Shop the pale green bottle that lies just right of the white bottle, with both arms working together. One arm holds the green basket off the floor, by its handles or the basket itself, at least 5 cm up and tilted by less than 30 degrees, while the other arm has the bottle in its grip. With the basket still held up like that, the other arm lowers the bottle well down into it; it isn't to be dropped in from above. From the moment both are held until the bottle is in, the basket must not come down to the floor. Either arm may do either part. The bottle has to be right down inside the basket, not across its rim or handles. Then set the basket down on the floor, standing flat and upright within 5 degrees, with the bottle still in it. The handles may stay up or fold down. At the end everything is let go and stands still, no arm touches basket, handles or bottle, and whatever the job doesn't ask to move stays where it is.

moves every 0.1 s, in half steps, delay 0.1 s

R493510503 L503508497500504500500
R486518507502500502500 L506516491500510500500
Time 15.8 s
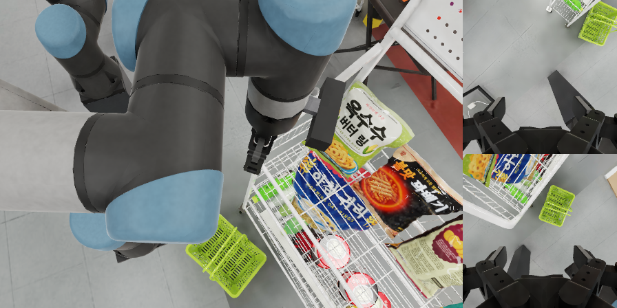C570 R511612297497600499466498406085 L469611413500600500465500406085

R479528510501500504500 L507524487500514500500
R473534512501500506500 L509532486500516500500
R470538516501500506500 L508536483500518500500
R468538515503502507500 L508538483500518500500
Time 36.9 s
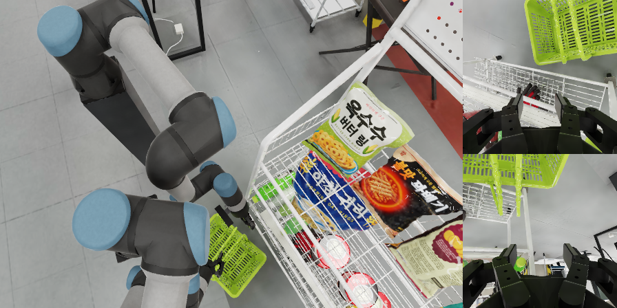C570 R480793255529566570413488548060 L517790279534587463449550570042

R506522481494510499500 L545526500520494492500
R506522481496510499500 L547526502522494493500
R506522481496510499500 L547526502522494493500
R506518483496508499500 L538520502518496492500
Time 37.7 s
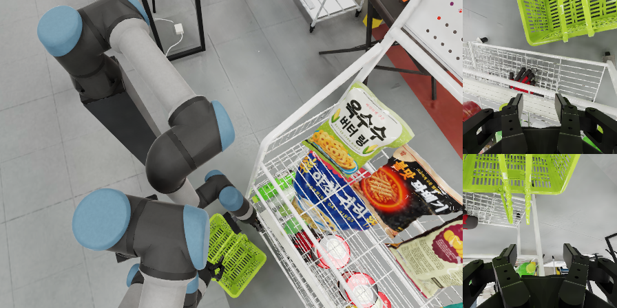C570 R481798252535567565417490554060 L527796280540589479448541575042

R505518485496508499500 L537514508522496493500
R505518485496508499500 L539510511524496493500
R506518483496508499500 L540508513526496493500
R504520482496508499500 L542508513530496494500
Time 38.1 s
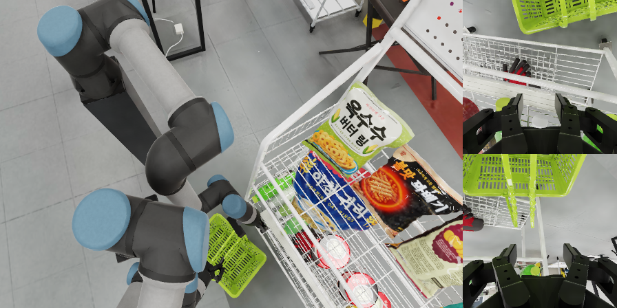C570 R482800250537568563419492557060 L532798281543590490448534579042

R504518482496508499500 L540506513528496494500
R503518484496508499500 L540502515530498494500
R503516484496506499500 L538500514528498494500
R503516484496506499500 L535496516528498494500
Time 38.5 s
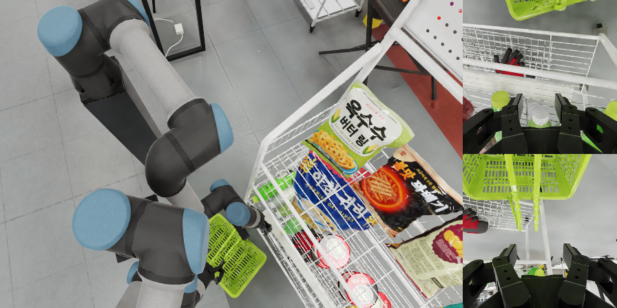C570 R482802249540568561420493560060 L536798283545589501448525581042

R505514487496506499500 L533496516528498494500
R505514487496506499500 L530496513524498495500
R505512489496506499500 L526494512523500497500
R503512488496506499500 L524492511521500496500
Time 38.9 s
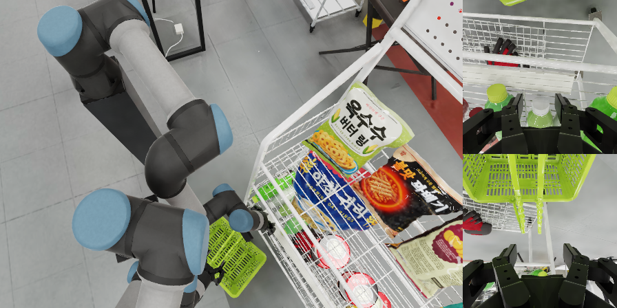C570 R482803247541569559422494562060 L540798285546588511448517583042

R502510490 L523492509519500496500
R502510490 L521490509517500498500
R502508492 L519490506515500497500
R502508492 L517490506513500497500
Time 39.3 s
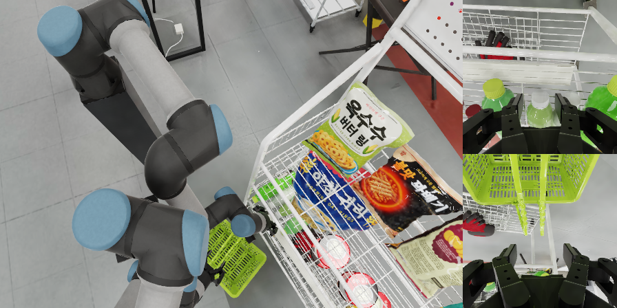C570 R483805247542569558423494563060 L543798286547586519448510585042

R502506492498504500500 L515490505513500497500
R502506492 L516490503511500496500
R501506494 L514492503511500498500
R501506494 L514492503509500498500
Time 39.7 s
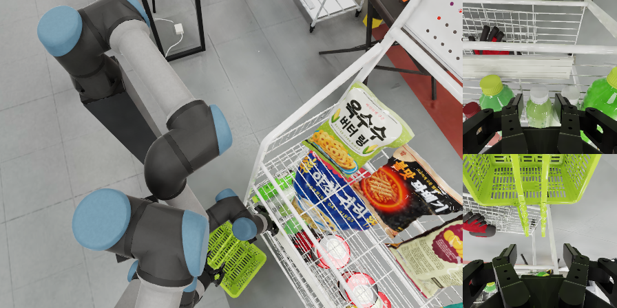C570 R483805246543570557423495564060 L544797287548585523448506585042

R501504494 L510494502506500499500
R501504494 L510494502506500499500
R501504494 L510494502
R501504494 L510492502505500497500
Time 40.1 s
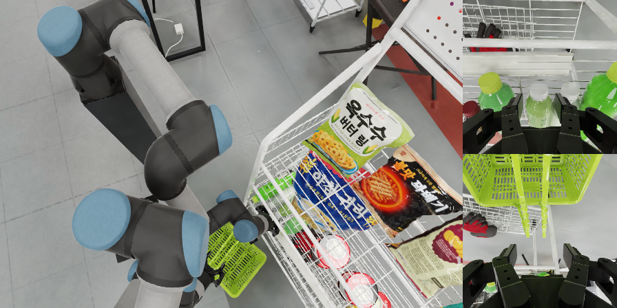C570 R483806246543570557424495564060 L545796287548584526448503585042

R501504494 L510492502507500497500
R501504496498502500500 L510492502507500497500
L510492502507500497500
R500502498 L510492502507500497500
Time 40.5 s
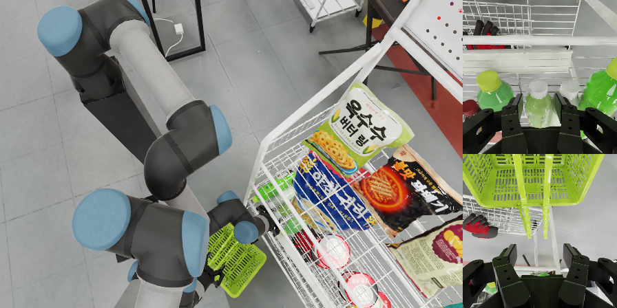C570 R483806245544570556424495565060 L546796288548583528448501585042

R500502498 L510492502507500497500
L510492502506500499500
L510492500
L508494500
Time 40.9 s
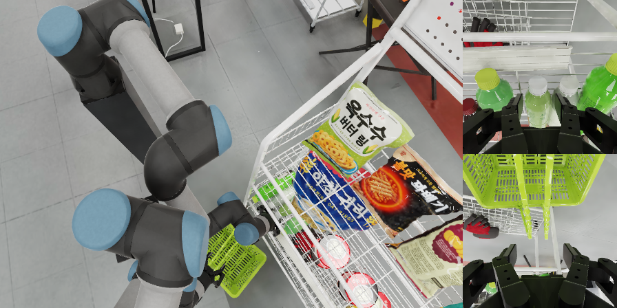C570 R483806245544570556424496565060 L546795288549582531448499585042

L506494499
L506494499
L506494499
L507494497
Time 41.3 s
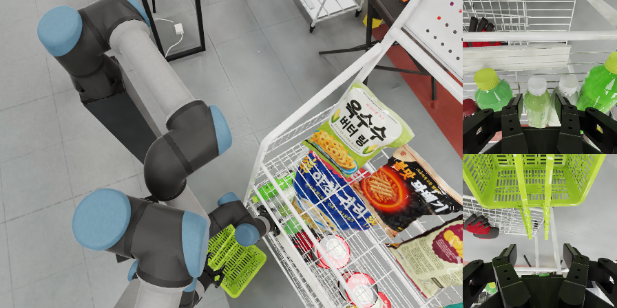C570 R483806245544570556424496565060 L547795289549582532448498586042

L507494497
L505494497
L504496499
L502496498
hold
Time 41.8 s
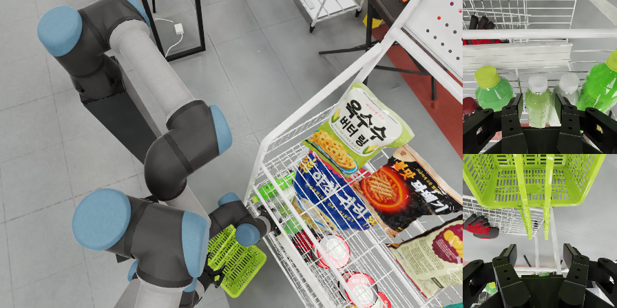C570 R483806245544570556424496565060 L547795289549581532448498585042

hold
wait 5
R500514500500502498500 L496508499
R500526502 L496514499502500498500
R502536502503502497500 L495518497
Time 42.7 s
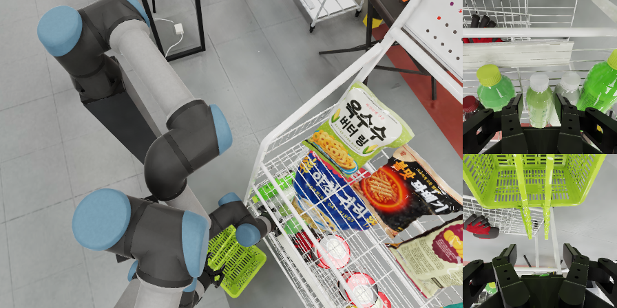C570 R483807245544570556424496565060 L548794288549581531448498585042

R501542504 L493524496
R501546504 L492528498504498499500
R501544504503500497500 L492528498
R505544507 L492530500
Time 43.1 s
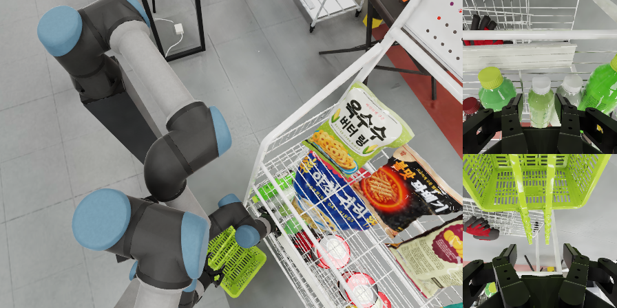C570 R483812245545569556425496566060 L548796287550581532448498585042

R506544510501500496500 L493532503
R508546512 L495534503504498501500
R509546514501502496500 L495534505
R508536512 L495528505
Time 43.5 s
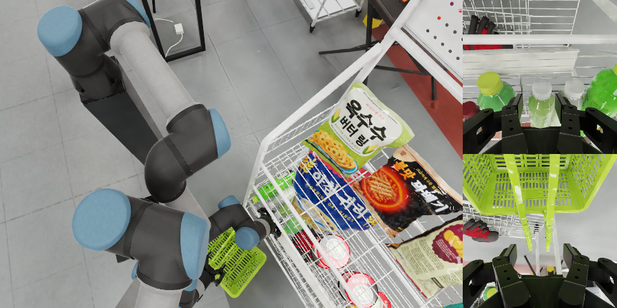C570 R483817246546568557425497566060 L547798287550580533447498585042

R511532515 L498528508
R515526518 L500526508
R516524520 L502526511
R518524520 L504526511
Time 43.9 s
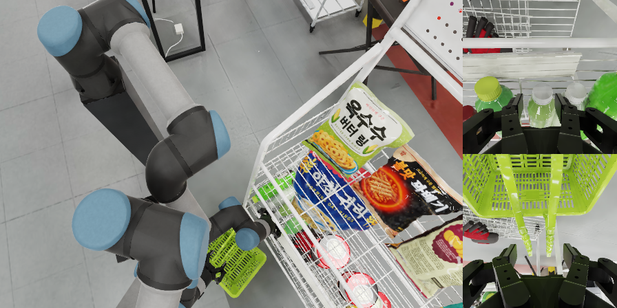C570 R484821247547568556425497566060 L548800287549580534447497585042

R516522520 L503526513
R515520518 L505526513
R515518518 L505524513
R513516515 L503524513
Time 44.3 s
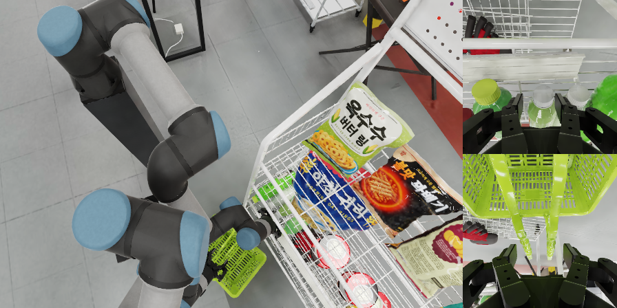C570 R486824249547568556425497566060 L549802287549580534447497585042

R513516515 L503522513
R512514513 L501522513
R510514512 L501520513
R510512510 L501520513
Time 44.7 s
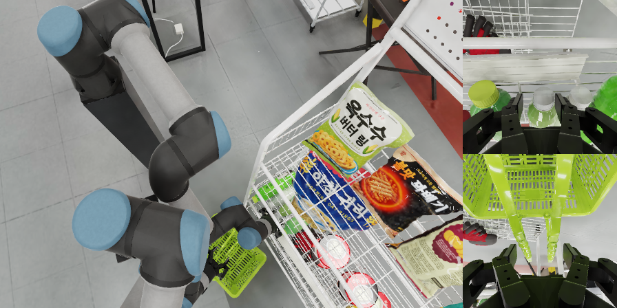C570 R488825251547568556425497566060 L550804288549580534447497585042

R508510510 L501518513
R508510510 L499518512
R507508508 L499518512
R507508508 L499516512
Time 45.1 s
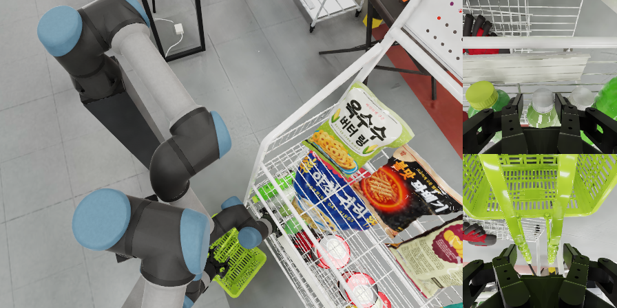C570 R488827252547568556425497566060 L550804288549580534447497585042

R507506508 L499516512
R507506508 L497516512
R507506508 L498516510
R507506508 L498516510
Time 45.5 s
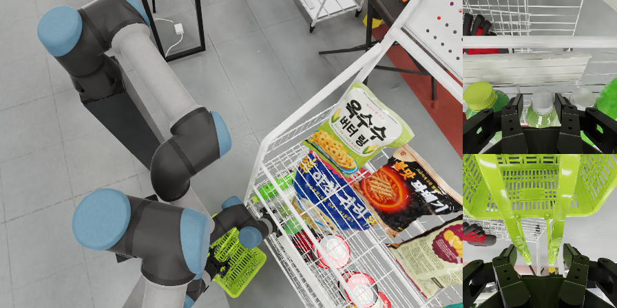C570 R489827252547568556425497566060 L551805289549580534447497585042

R505506507 L498516510
R505506507 L498516510
R505506507 L497516512
R507506508 L499516512
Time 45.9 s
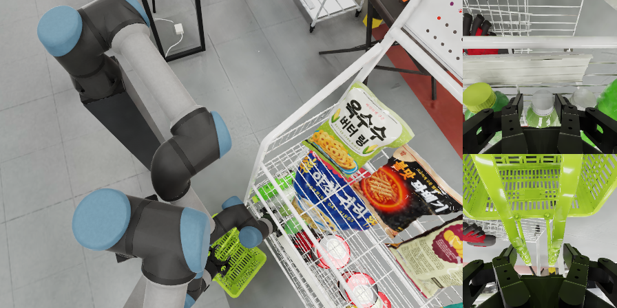C570 R489828253547568556425497566060 L551806289549580534447497585042

R507506508 L499516512
R507506508 L500516510
R505506505 L498514510
R503504505 L496512509
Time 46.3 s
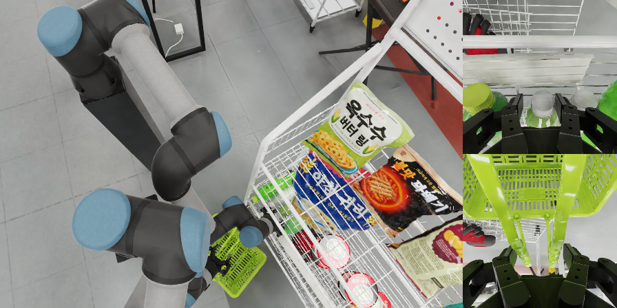C570 R490829253547568556425497566060 L551806289549580534447497585042

R503502503 L496512509
L496512509
L496510507
L497508505
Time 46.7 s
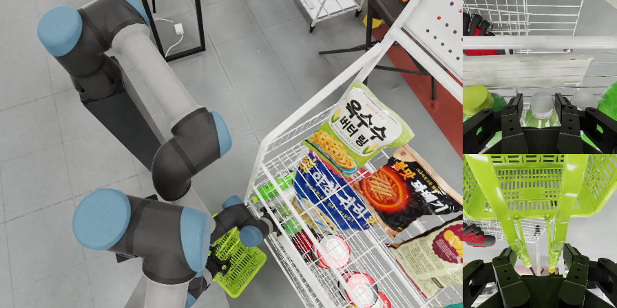C570 R490829254547568556425497566060 L551807290549580534447497585042

L497504503
hold
hold
hold
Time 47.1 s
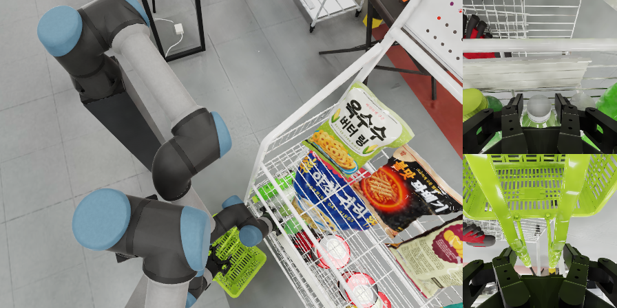C570 R490829254547568556425497566060 L551808290549580534447496585042

hold
R498500500500498500460 L500498498500498500460
R498500500500498500460 L500498498500498500460
R498500500500500500460 L500498498500500500460
hold
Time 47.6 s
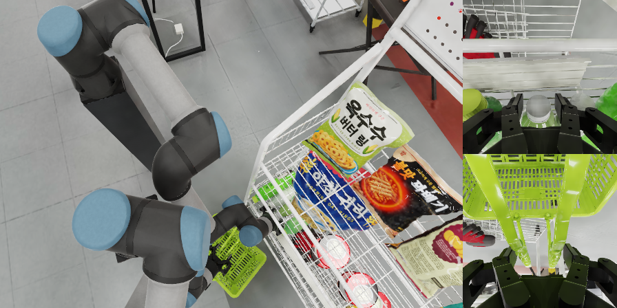C570 R490829254547568556425497566060 L551808291549580535446496584042

R498500498500500500460 L503498497500500498470
R500500498500500500466 L503498497500500498470
R500500500500500500479 L503498497500500498470
R500500500500500500479
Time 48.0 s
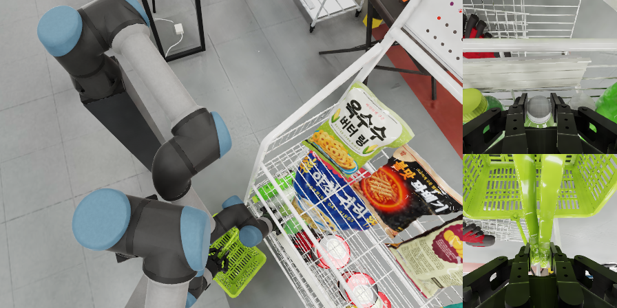C570 R490829254547568557425497566021 L551808291549580535446496584030

R500500500500500500479
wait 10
R500486500 L498490500
R500474500 L498480500
R500438500 L497456495
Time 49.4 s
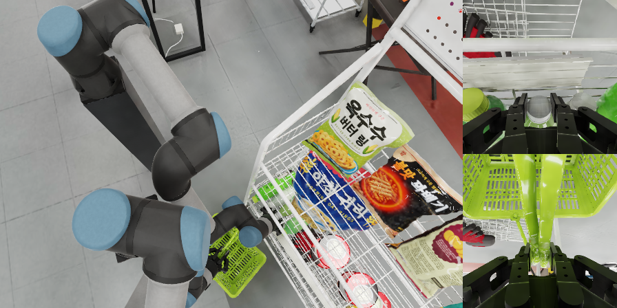C570 R490829254547568557425497566021 L551808290549580535446496584030

R500406500 L497430487
R500370500 L489402477
R500344500 L480382469
R500372500 L484400472
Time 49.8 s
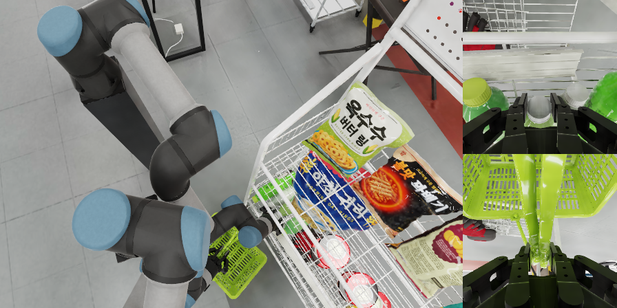C570 R490819254547568557425497566021 L550802290549580535446496584030

R500408500 L489424477
R500446502 L496452483
R500472502 L499470487
R500488502 L502482492
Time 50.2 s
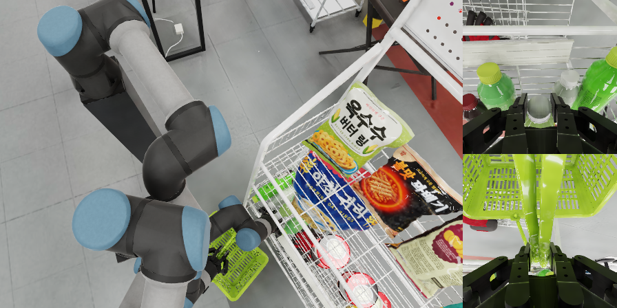C570 R490806254547568557425497566021 L548793288549580535446496584030

L503492495
R500506500 L504500499
R500510498 L504506501
R500510498 L502508500
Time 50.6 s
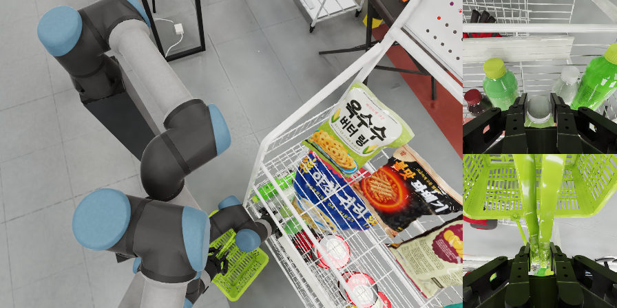C570 R490804254547568557425497566021 L548790287549580535446496584030

R500510500 L502508502
R502506502 L501508504
R502504502 L499510506
L499508506
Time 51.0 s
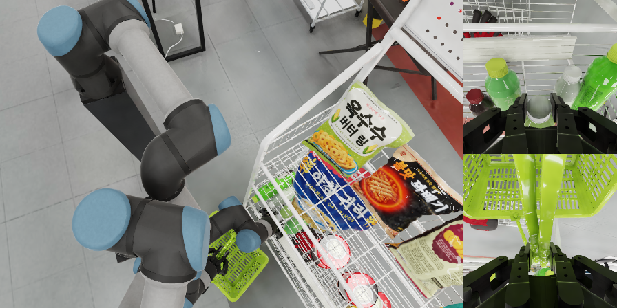C570 R490805254547568556425497566021 L548790286550580535446497584030

L499506506
L499504504
hold
hold
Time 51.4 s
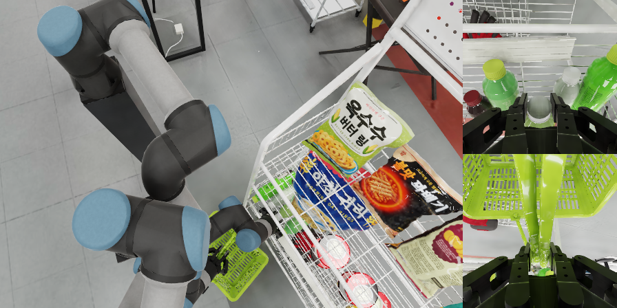C570 R490806254547568557425497566021 L548791287549580535446496584030

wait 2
L489496494495500505490
L478494489492502510490
L467492482488502516490
L469488481488502516490
L466484478488502518490
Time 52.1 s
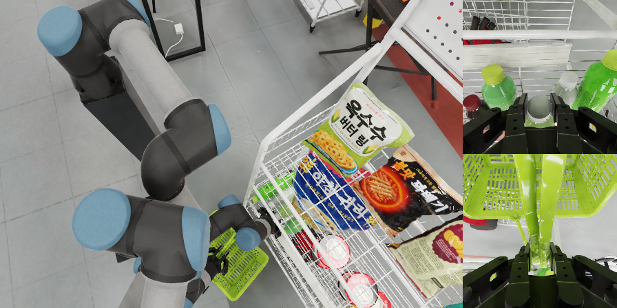C570 R490805254547567557425497566021 L545792286547582533447496585030

L464482478486502517490
L462480475486500517490
L460478475486500519490
L461476473484500519490
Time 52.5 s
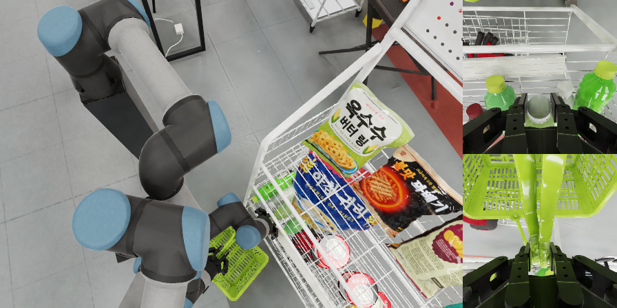C570 R490805254547567557425497566021 L541791284540587528448496585030

L468478477486500515490
L470476477487500513490
L470474477487500513490
L469470475484500515490
